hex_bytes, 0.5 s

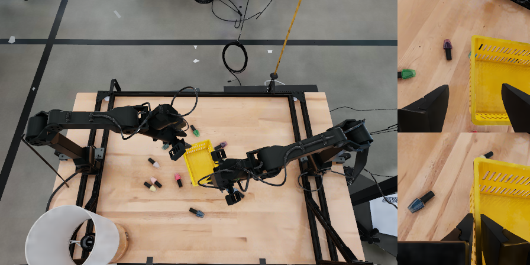R 40 861 205, -68 73 -4, -31 -24 92, 4. L -44 818 339, 67 74 4, 32 -24 -92, 46. Camera 1035, 0 91 41, 100 0 0

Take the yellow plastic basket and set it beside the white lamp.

800800800800800800FFF762800A267F97F582AB2C
